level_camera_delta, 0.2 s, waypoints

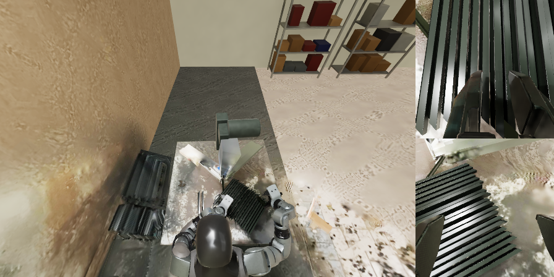R 285 878 363, -31 61 73, 92 1 39, 82. L 96 1015 353, 47 70 54, 75 0 -66, 23. Camera 1055, -2 75 66, 100 3 0

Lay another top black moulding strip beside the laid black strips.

R500500500 L503496505502500499501
